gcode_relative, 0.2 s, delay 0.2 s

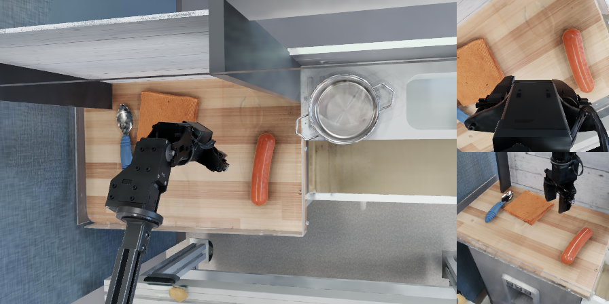R 325 -21 87, -3 0 -100, -55 -84 1, 45. Camera 344 -257 719, -4 30 -95, -3 -95 -30

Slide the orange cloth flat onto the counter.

G91 G1 X9.1 Y26.1 Z-4.1 A0.0 B-0.9 C4.8 S45.5
